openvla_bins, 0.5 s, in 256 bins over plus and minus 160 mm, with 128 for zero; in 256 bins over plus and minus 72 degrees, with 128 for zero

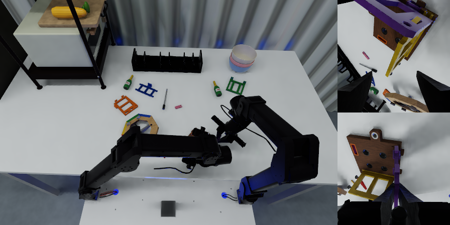R 207 121 845, -46 61 65, 72 69 -14, 6. L 91 128 834, -16 -13 98, -34 94 7, 69. Camera 853, 1 -56 -83

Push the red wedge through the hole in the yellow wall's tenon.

126 126 129 125 130 126 0 128 128 128 128 128 128 202
